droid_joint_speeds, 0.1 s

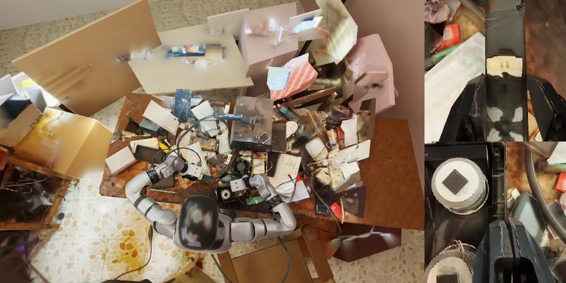R joints -16 -68 24 -20 15 -1 63, 187 -117 57, -5 65 -76, 95 27 17, 3. L joints -66 67 -68 -17 -33 24 -56, 219 54 59, -18 -57 -80, -96 26 2, 37. Camera 63 -17 1096, 31 1 -95, 6 -100 1

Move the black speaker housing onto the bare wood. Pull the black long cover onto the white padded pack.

[-0.13, 0.09, 0.14, -0.38, -0.03, 0.58, -0.15, 1.00, -0.08, -0.17, -0.03, 0.38, 0.12, -0.27, -0.25, 1.00]
